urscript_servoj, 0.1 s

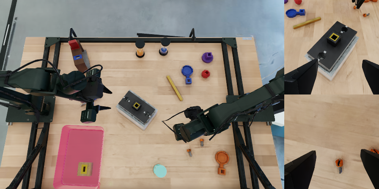R joints 27 84 53 -47 0 103, -122 -208 75, -9 17 -98, 18 -97 -18, 54. L joints -2 67 59 -36 0 -1, -18 120 224, -2 -72 -70, -100 3 0, 55. Camera -226 -8 932, 31 0 -95, 0 -100 -1
servoj([0.4698, 1.4662, 0.9167, -0.8165, -0.0058, 1.7998]) # right
rq_move(81) # right
servoj([-0.0291, 1.1654, 1.0330, -0.6265, -0.0043, -0.0196]) # left
rq_move(80) # left

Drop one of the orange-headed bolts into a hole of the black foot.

servoj([0.4990, 1.3966, 0.8026, -0.8202, -0.0998, 1.9758]) # right
rq_move(79) # right
rq_move(79) # left
